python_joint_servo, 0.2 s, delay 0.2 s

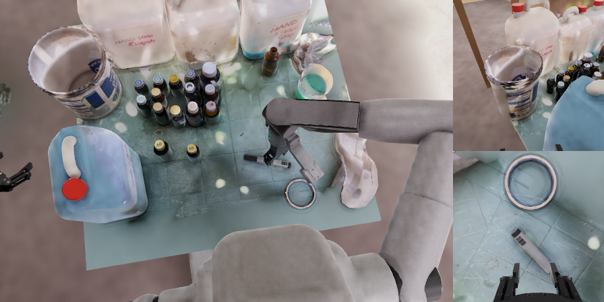R joints 93 34 -116 -102 -17 -49 63, 320 -121 90, -13 -6 -99, -46 89 1, 42. L joints 41 60 -64 -91 -32 32 -73, 364 527 301, 71 -40 -58, -50 -87 -2, 70. Camera 121 63 1099, 23 -4 -97, -16 -99 0
right.servo_j([1.623, 0.598, -2.026, -1.774, -0.289, -0.859, 1.101])
right.gripper.move(0.042)
left.servo_j([0.724, 1.043, -1.111, -1.593, -0.555, 0.551, -1.268])
left.gripper.move(0.070)

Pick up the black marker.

right.servo_j([1.595, 0.539, -1.994, -1.777, -0.700, -1.188, 0.844])
